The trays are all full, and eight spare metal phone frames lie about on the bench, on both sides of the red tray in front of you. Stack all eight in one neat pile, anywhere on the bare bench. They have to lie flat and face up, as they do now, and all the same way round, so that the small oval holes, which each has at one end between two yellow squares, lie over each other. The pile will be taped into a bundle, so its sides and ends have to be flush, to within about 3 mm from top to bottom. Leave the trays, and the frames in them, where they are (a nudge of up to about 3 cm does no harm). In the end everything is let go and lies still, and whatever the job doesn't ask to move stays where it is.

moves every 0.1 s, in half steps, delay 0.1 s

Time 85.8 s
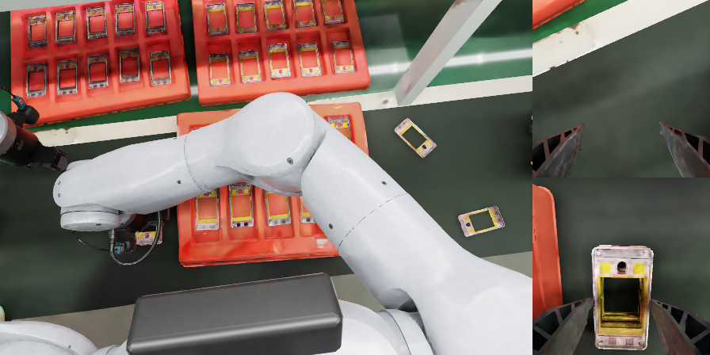C575 R436699280500600500400500494051e507604289 L389682306500600500597500474065e396555260

R500482500500500500512
R500464500
R510436506503498503500e531474530
R523416512504498506500e549462544
R555436523504494510500
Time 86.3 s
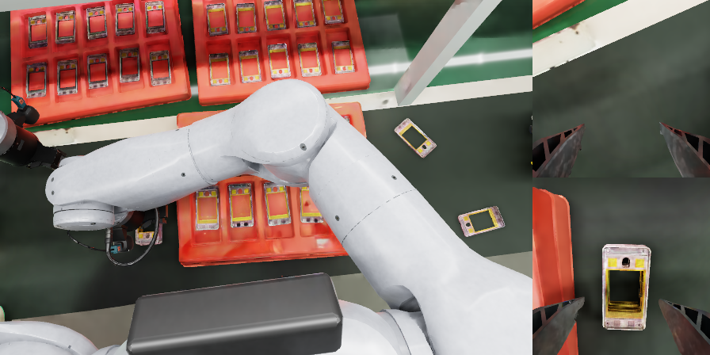C575 R438690280499600501400499493065e511601293 L389682306500600500597500474065e396555260

R584466537507490514500
R615488546509488510500
R631496550510488506500
R635500550510488502500
R635500550507488499500
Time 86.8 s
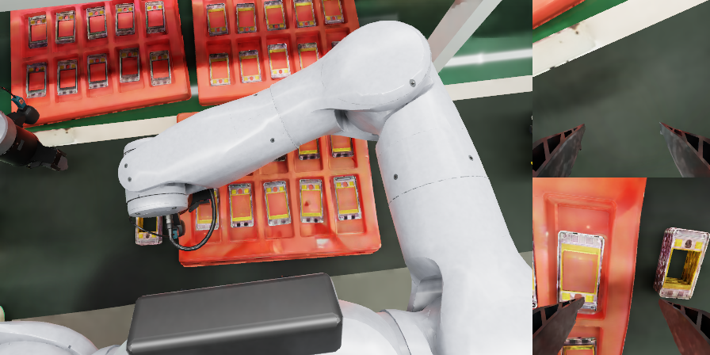C575 R461683288489599507402491481065e537592304 L389682306500600500597500474065e396555260

R633498549506488496500
R635498550504488495500
R634498547505488493500
R634498547505490493500e606452475
R633498544503490493500e603454465
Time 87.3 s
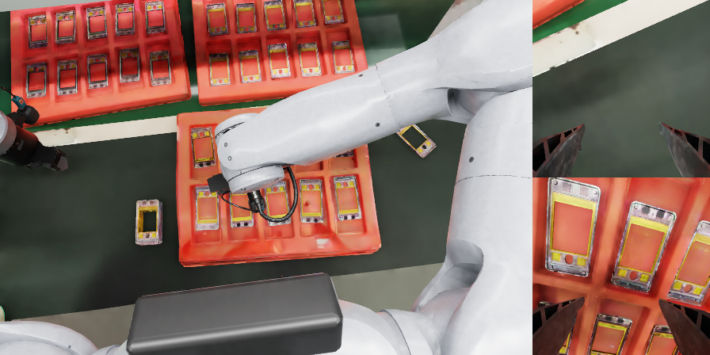C575 R493683299491599510406495467065e565583303 L389682306500600500597500474065e396555260

R635498550503490493500
R632498546503490493500
R633498544501490492500
R631498544500490494500
R631496545500490494500
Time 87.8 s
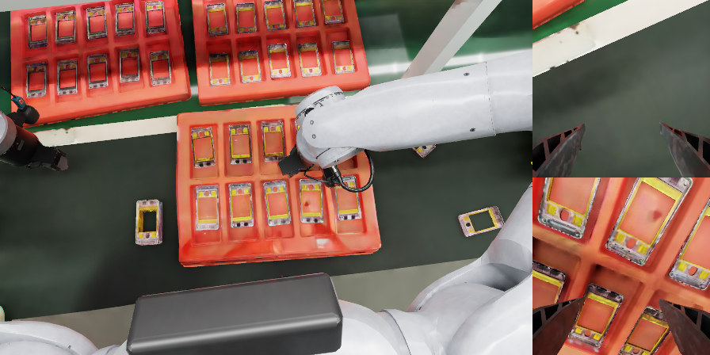C575 R525684310497599511411502454065e589575292 L389682306500600500597500474065e396555260

R633498544500492494500
R631498545500492494500
R631500544498492495500
R629500543495492496500
R632516542490492498500
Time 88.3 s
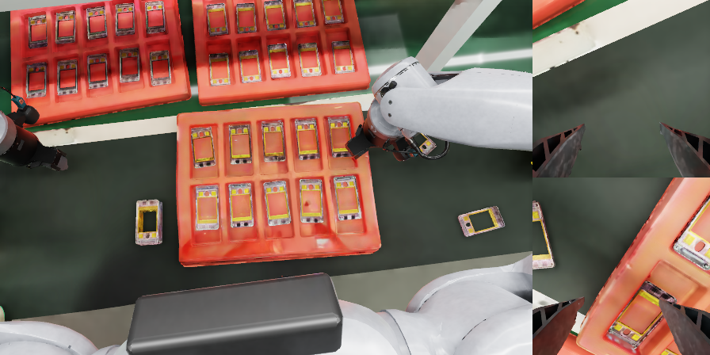C575 R557684321501599510418507443065e605574276 L389682306500600500597500474065e396555260

R632532542489492500500
R621554537489492500500e480492526
R606568531489492500500e464496550
R577550523493492497500
R549534512495496496500
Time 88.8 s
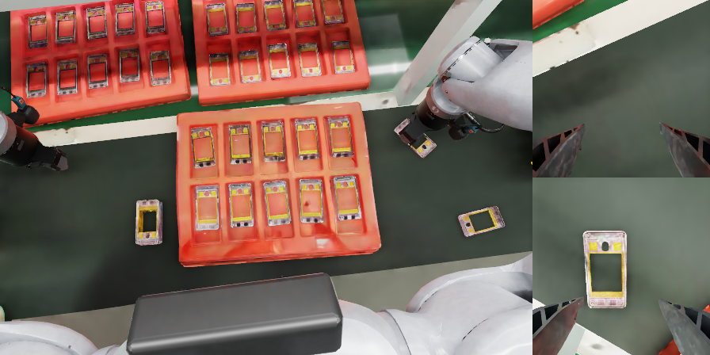C575 R586694331499600502424500435065e604575277 L389682306500600500597500474065e396555260

R519518501
R507508499
hold
hold
hold
